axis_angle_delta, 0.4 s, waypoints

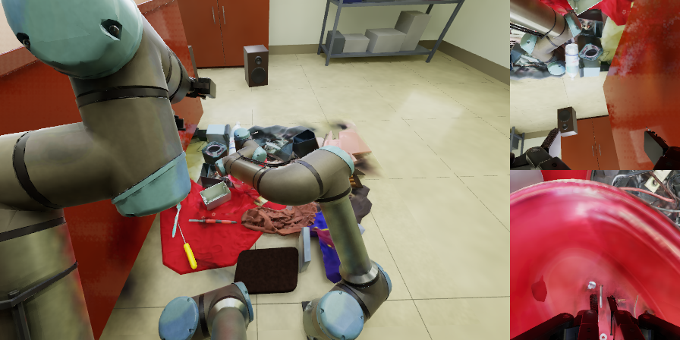R 672 53 18, 0 0 -100, 98 20 0, 12. L 348 152 689, 82 11 -56, -3 99 15, 88. Camera -80 -2 889, 68 0 -73, -2 -100 -2

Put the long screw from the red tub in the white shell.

right position: -0.1 0.1 -1.1; rotation: -0.43 0.60 0.68 0.2; gripper: 1.2
left position: 0.0 0.0 0.0
